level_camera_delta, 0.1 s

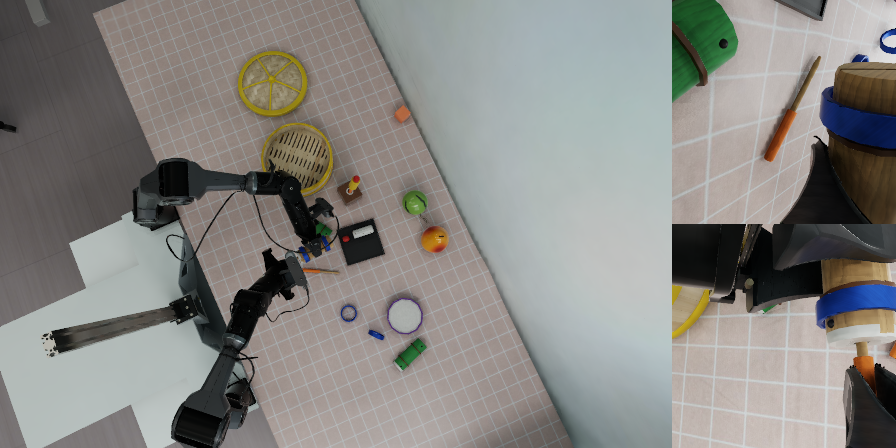R -128 1085 24, 28 85 44, 41 30 -86, 9. L -59 1103 65, 30 64 -71, 39 -76 -52, 38. Camera 1199, 0 99 12, 100 0 0

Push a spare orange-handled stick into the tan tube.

R503498500501501499491 L496501496499503501490
